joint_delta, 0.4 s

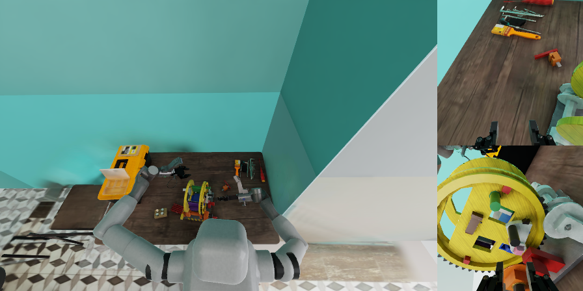R joints 24 36 -39 -90 76 52 36, 373 18 132, -3 98 -19, 47 -15 -87, 29. L joints -83 64 92 -81 -54 9 -50, 537 220 200, 34 -72 -60, -93 -34 -13, 40. Camera -48 -1 1192, 64 1 -77, 0 -100 -1

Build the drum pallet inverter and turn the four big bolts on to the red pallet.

R416521575346582504276501 L476405477505496677552501
